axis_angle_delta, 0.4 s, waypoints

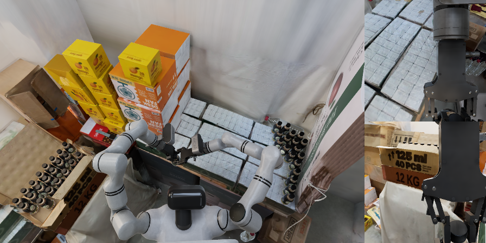R 336 33 194, 0 83 -56, 100 0 0, 45. L 335 38 233, 0 -47 -88, -100 0 0, 25. Camera -141 -12 1303, 54 1 -84, -3 -100 -2

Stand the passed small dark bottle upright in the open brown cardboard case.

right position: 0.0 0.0 0.0; gripper: 6.0
left position: -0.1 0.1 -0.1; rotation: 0.72 0.52 -0.46 0.2; gripper: 0.0
